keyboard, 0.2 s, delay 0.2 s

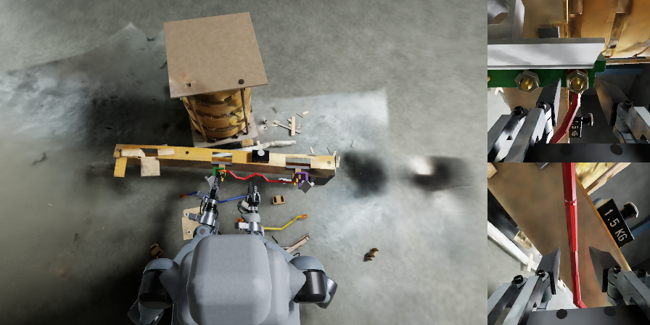R 60 1272 375, 2 0 100, 52 -85 -1, 35. L -109 1203 394, 21 0 98, -1 -100 0, 39. Camera 1546, 1 93 36, 100 -1 0

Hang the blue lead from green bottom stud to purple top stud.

L> a2 s7
